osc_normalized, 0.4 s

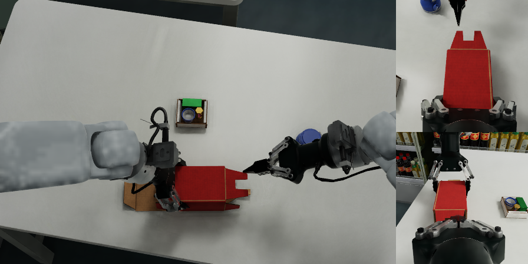R 480 -123 103, -10 83 -56, 99 10 -3, 1. L 453 -2 42, 5 -41 -91, -100 -9 -1, 79. Camera 104 -50 1204, 38 3 -92, 7 -100 0

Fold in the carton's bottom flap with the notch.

[-0.071, -0.029, 0.020, 0.029, -0.023, -0.019, 0.94, 0.014, -0.001, 0.010, -0.006, -0.011, 0.004, -0.70]
